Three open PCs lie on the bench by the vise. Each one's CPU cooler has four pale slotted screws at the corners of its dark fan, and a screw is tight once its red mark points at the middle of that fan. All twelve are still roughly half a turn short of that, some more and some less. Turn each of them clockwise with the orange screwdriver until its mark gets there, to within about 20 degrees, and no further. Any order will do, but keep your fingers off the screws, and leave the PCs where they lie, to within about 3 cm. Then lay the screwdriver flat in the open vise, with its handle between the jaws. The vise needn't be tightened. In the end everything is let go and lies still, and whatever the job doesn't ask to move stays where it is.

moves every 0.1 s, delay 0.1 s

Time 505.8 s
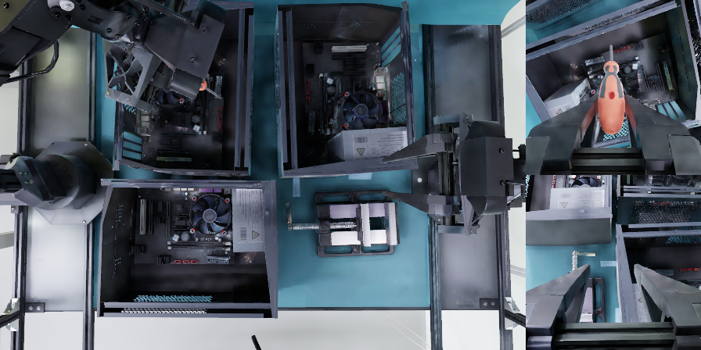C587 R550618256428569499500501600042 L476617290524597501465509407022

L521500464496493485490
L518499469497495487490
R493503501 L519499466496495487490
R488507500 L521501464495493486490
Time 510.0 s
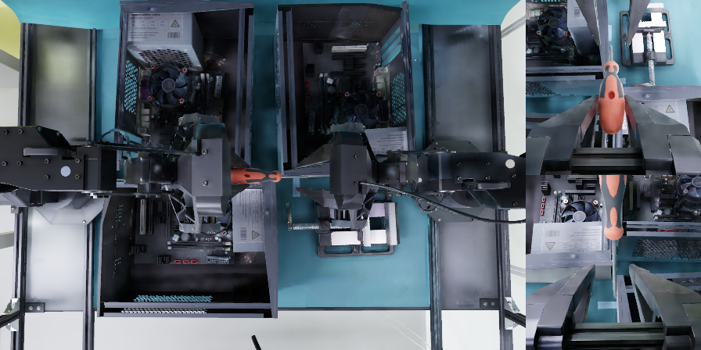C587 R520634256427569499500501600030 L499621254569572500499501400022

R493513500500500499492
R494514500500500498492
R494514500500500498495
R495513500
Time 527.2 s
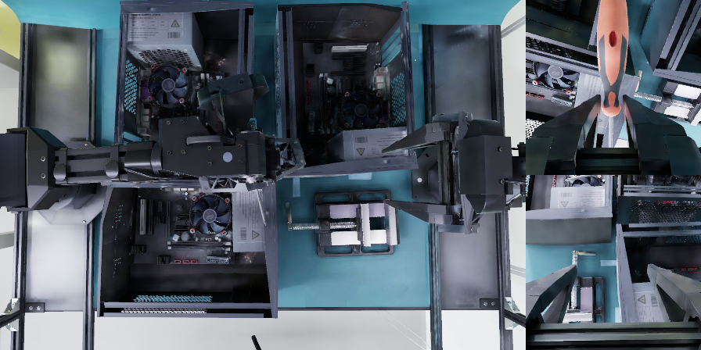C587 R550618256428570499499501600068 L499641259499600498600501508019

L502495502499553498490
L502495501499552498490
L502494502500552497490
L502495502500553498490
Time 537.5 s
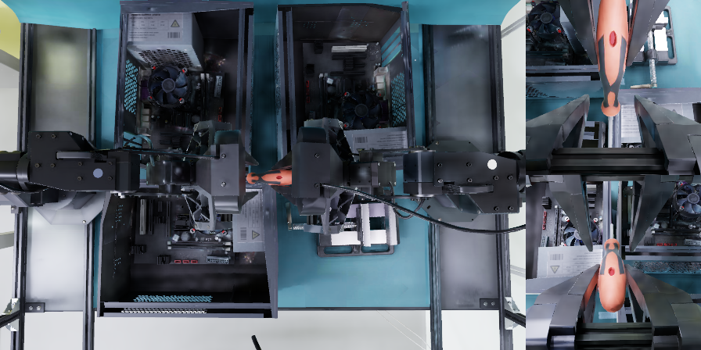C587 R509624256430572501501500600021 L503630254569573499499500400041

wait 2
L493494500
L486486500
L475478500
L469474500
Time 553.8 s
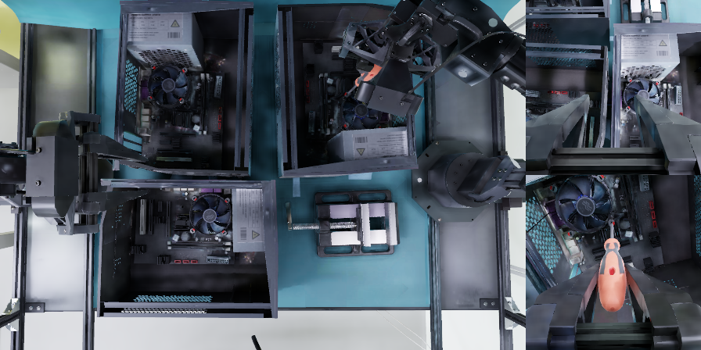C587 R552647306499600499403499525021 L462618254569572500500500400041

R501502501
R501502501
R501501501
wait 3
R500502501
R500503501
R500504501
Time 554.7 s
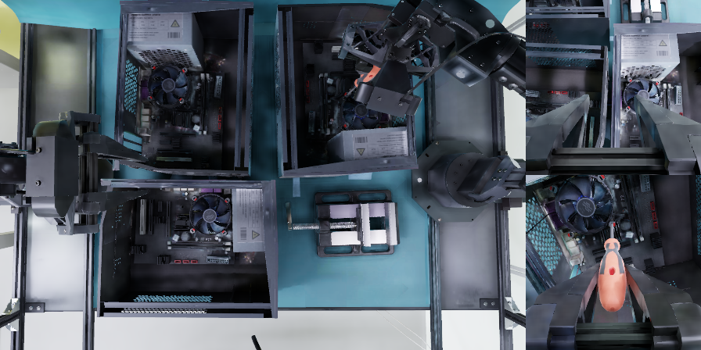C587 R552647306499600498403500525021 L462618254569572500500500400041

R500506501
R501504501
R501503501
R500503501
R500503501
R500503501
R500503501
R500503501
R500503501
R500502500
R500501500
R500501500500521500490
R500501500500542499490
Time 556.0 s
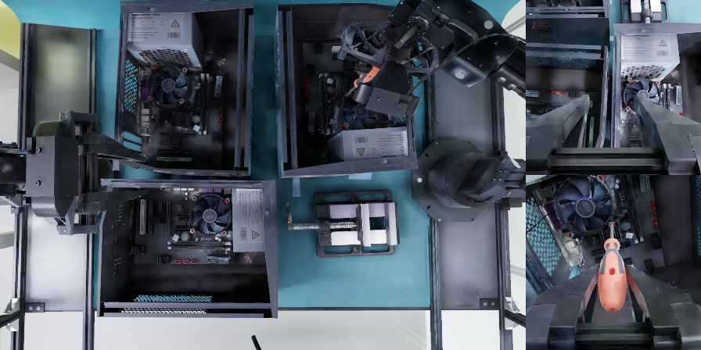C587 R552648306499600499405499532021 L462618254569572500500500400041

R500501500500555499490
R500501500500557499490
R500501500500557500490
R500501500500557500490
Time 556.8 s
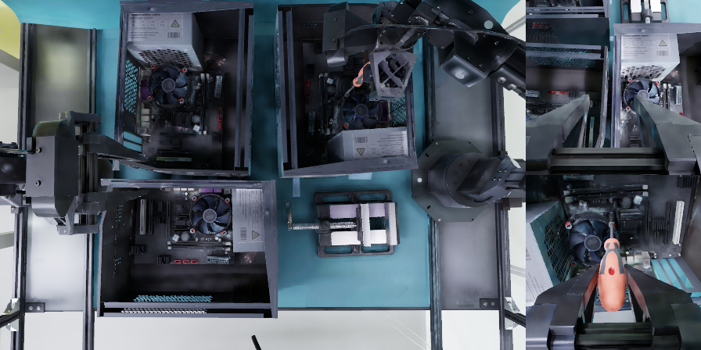C587 R554648306498600500523501597021 L462618254569572500500500400041

R500502499500558500490
R501502499500558499490
R501501499500557500490
R500501499500556500490
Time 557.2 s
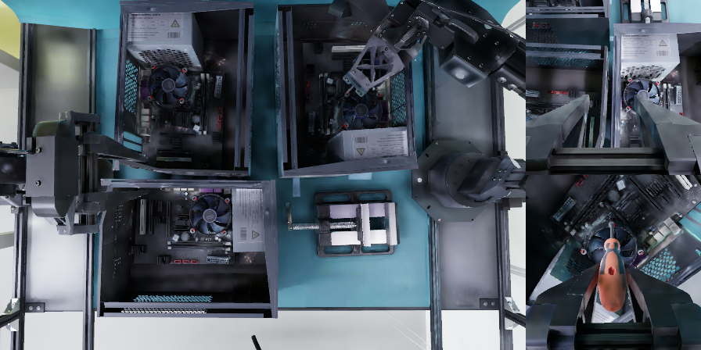C587 R555648305498600501583501555021 L462618254569572500500500400041

R500501499500556500490
R500501499500557500490
R500501499500557500490
R500502498500557499490
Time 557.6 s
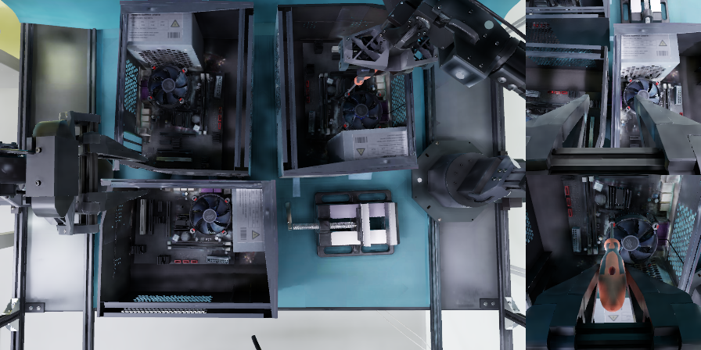C587 R555648304499600501599501484021 L462618254569572500500500400041

R500502498500557499490
R500502498500557499490
R500498498500535499490
R500494498500513500490
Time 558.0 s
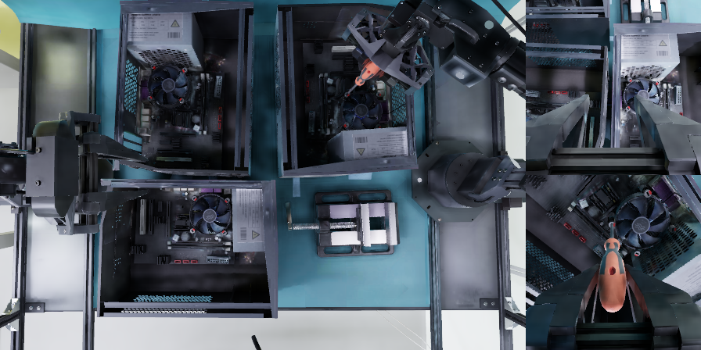C587 R554648304500600501571501430021 L462618254569572500500500400041

R499489499
R498484500
R504485501501492500490
R509487501502484501490
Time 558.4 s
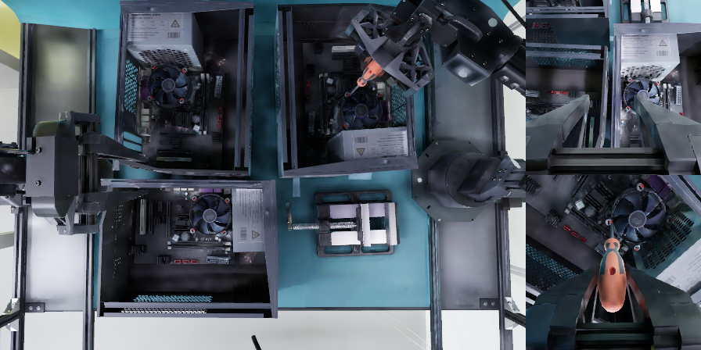C587 R555646303501600499569499428021 L462618254569572500500500400041

R520489502502480501490
R530488502502480502490
R524491502502488501490
R523493501502490501490
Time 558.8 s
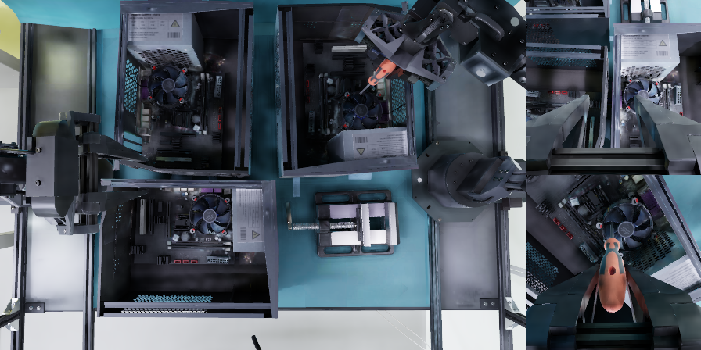C587 R562643303500600500584500446021 L462618254569572500500500400041

R522495499501487500490
R523495501501487500490
R517496501501493500490
R514496501502491501490
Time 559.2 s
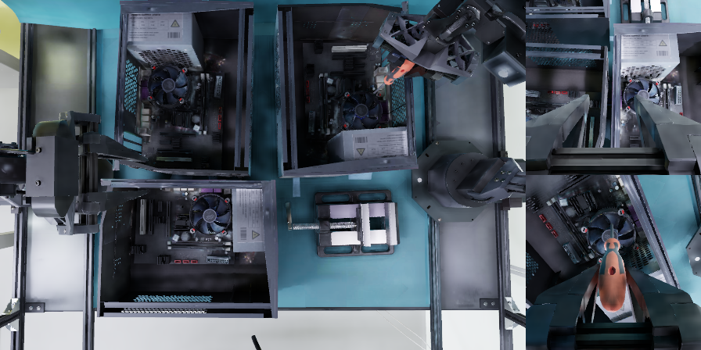C587 R569643303500600499591500458021 L462618254569572500500500400041

R512496500502487501490
R511497501502487501490
R508497502502481501490
R504498502502473501490
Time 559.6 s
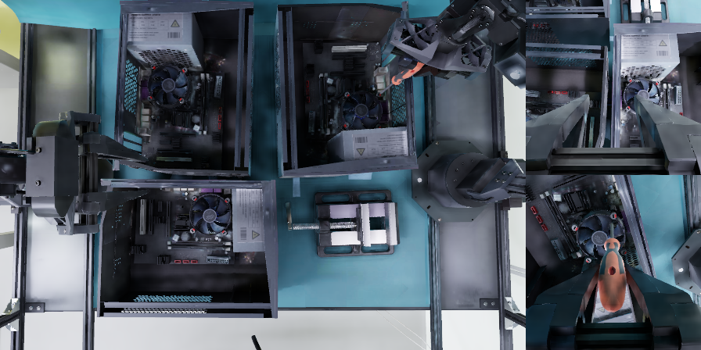C587 R572643303500600500597500477021 L462618254569572500500500400041

R502501501502480501490
R501504501502492500490
R501504501
R501503502
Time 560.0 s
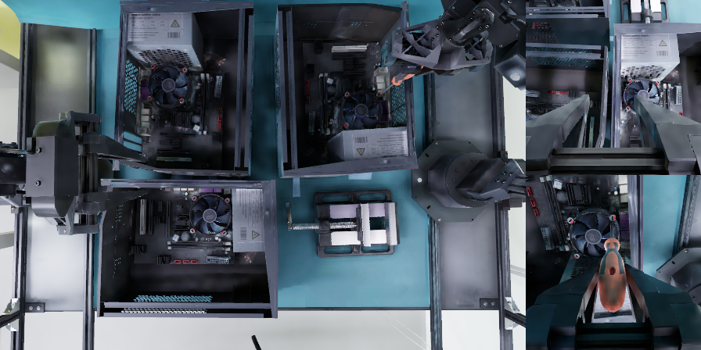C587 R573644303500600500600500493021 L462618254569572500500500400041

R501504501
R501502501
hold
R500498502
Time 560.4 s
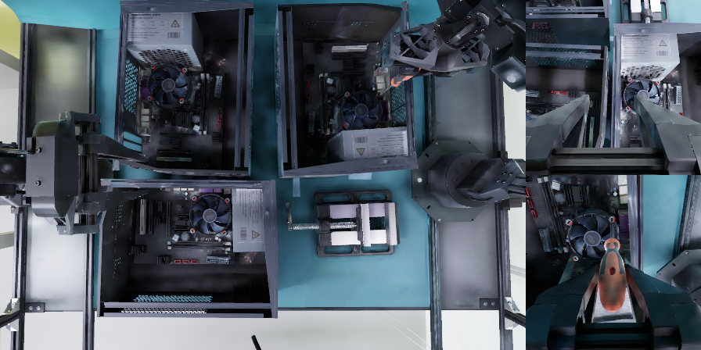C587 R573646303500600500600500493021 L462618254569572500500500400041

R500497502
R500497501
R500498501
hold
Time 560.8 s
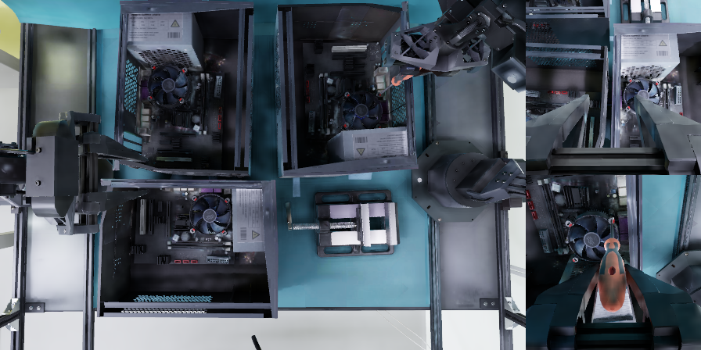C587 R573646304500600501600501493021 L462618254569572500500500400041

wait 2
R500501501
R500504501
R500504500
R501504500
R501502500
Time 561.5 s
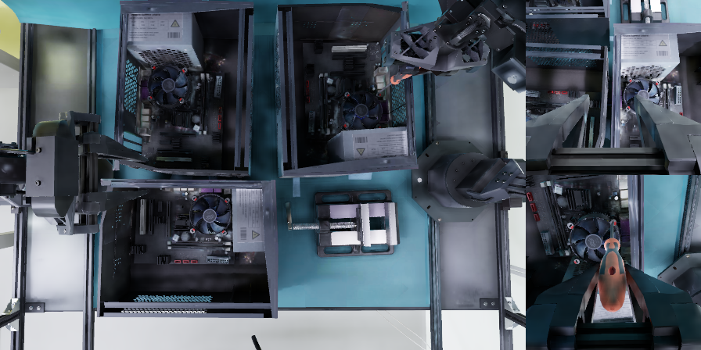C587 R573646304499600502600501493021 L462618254569572500500500400041

R501502500
R501502499
R501502499
R501502500
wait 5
R500501500
hold
hold
hold
hold
R500501500
hold
R500503500
R500503500
R500505500
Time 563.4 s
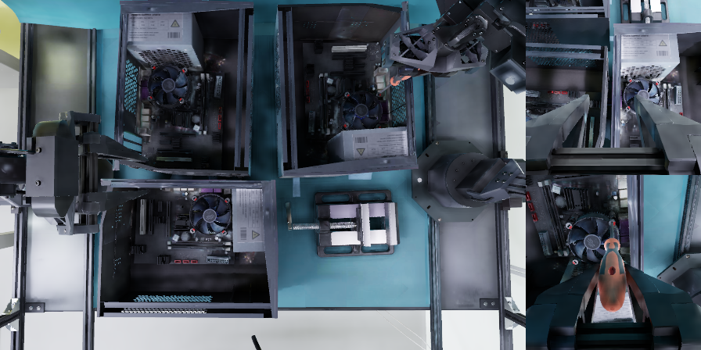C587 R573647304499600502600501494021 L462618254569572500500500400041

R500506500
R500504500
hold
hold
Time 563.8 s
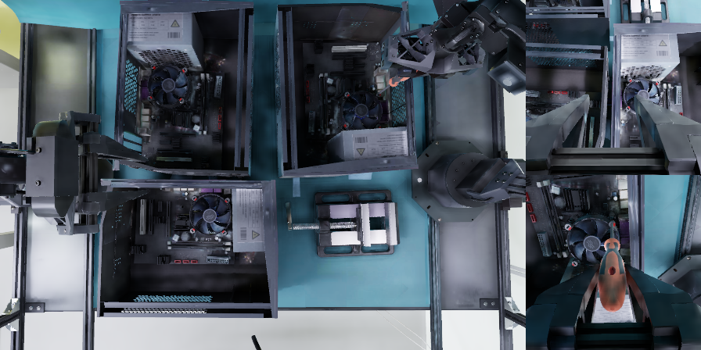C587 R573649304499600502600501494021 L462618254569572500500500400041

hold
R500501500
R500502500
hold
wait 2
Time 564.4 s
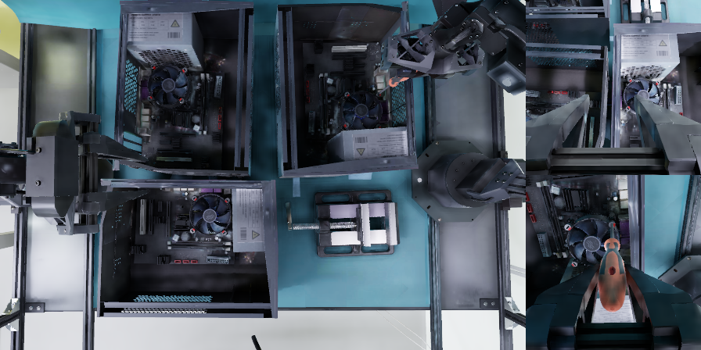C587 R573649304499600502600501494021 L462618254569572500500500400041

hold
R500501500
R500502500
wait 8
R500501500
R500500501
R500500501500522501490
R501501500499544501490
R501500501500556501490
R500500500500558500490
R500500500500557500490
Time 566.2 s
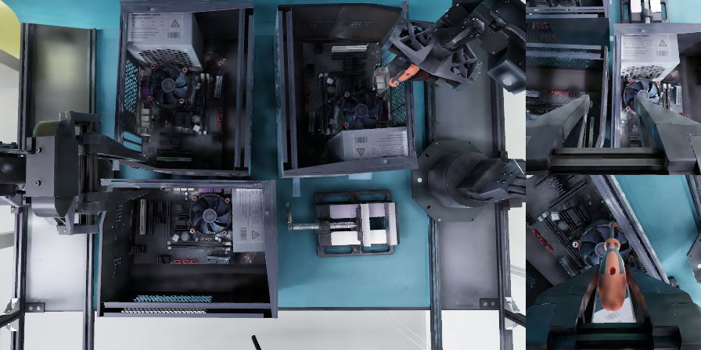C587 R572649303499600501576501435021 L462618254569572500500500400041

R500500500500557500490
R500500500500557500490
R500500500500557500490
R500500500500557500490
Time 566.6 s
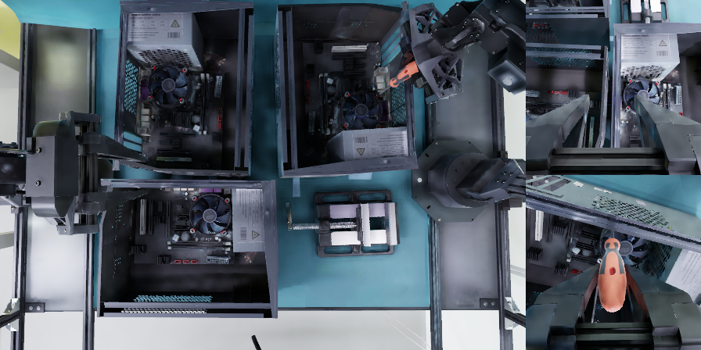C587 R571649303500600501512501401021 L462618254569572500500500400041

R500500500499557500490
R499500500499557500490
R500501500499558500490
R499496500499536500490
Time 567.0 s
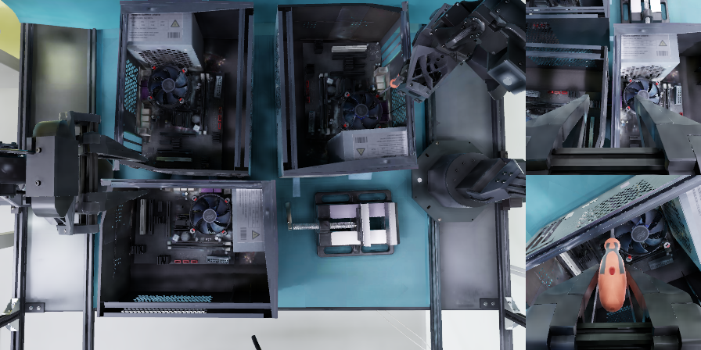C587 R570649304500600500441500419021 L462618254569572500500500400041

R499492500499515500490
R499487500499503500490
R499484500
R499486496499493500490
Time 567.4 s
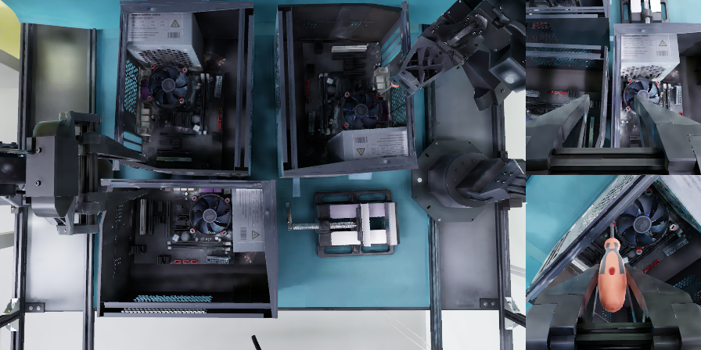C587 R570646304500600500432500427021 L462618254569572500500500400041

R499489492497485501490
R499491483496480502490
R498490474496479502490
R499492479498486501490
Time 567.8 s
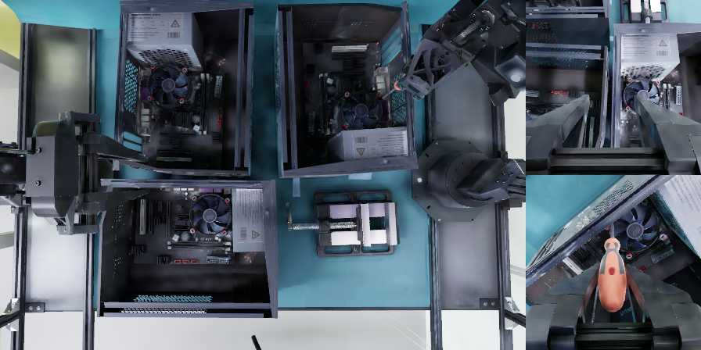C587 R571644301500600496447497415021 L462618254569572500500500400041

R499496478497486501490
R500498478497486500490
R500497477497486501490
R500497483498490500490
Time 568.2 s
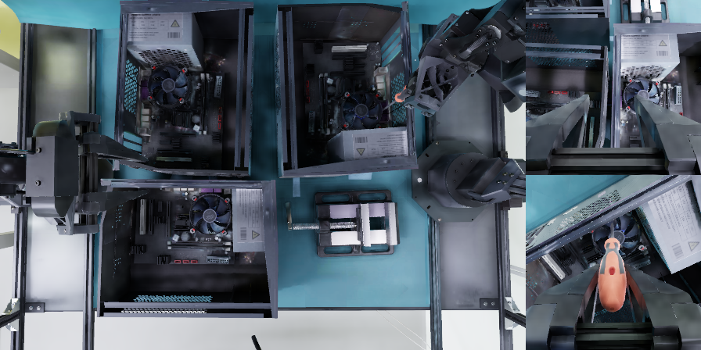C587 R570643295500600494460495409021 L462618254569572500500500400041

R500498486497487500490
R500499487496483500490
R500500489496486501490
R500500492498471502490
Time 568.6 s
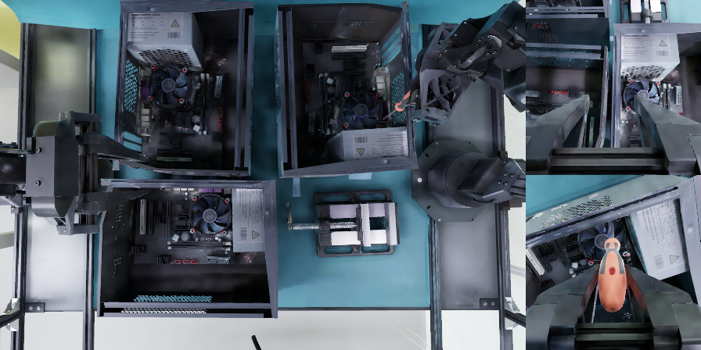C587 R570643291500600491477491403021 L462618254569572500500500400041

R500500495499453504490
R500499495499443505490
R501500496499441506490
R500500496499440506490
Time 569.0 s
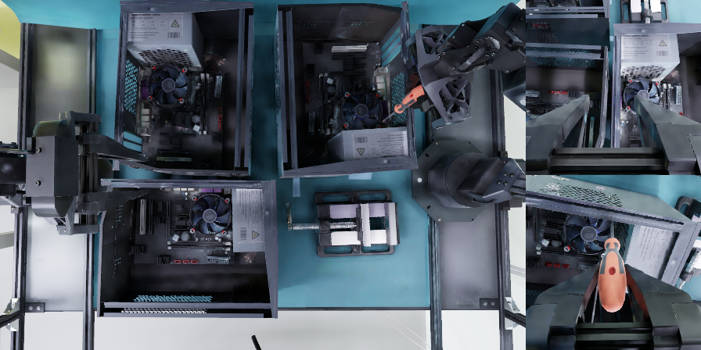C587 R571643290500600491533492406021 L462618254569572500500500400041

R500500496499441506490
R501500497500441506490
R501500497500441506490
R500500497500440506490
